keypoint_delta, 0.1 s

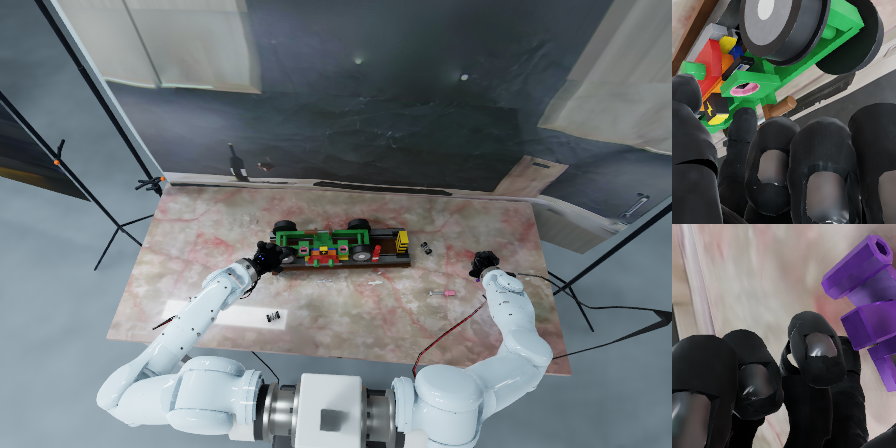R 559 1245 598, 48 86 14, 27 1 -96, 30, tips -32 -121 202, -7 -161 190, -6 -127 125, 12 -123 117, 18 -112 91. L -176 1084 551, 46 88 13, 31 -30 90, 29, tips -11 128 210, 7 154 199, 4 121 123, 13 120 110, 29 119 94. Camera 1274, 0 84 54, 100 0 0

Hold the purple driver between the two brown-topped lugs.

R501502499501500496499500505t500500500i500500500m500500500 L500500500501499504499501496t500500500i500499499l500500500
